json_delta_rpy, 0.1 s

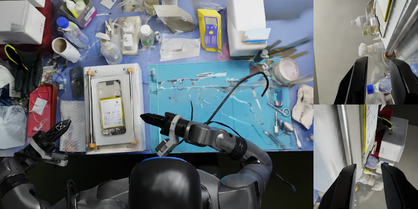R 187 75 154, 31 89 -33, 0 35 94, 22. L 176 303 167, 68 -70 -23, -6 26 -96, 20. Camera 145 -12 847, 11 8 -99, -3 -100 -8

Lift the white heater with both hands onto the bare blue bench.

{"left": {"position": {"x": -0.3, "y": 0.3, "z": -1.0}, "rotation": {"roll": 0.1, "pitch": 0.4, "yaw": 0.0}, "grip": 0.23}}
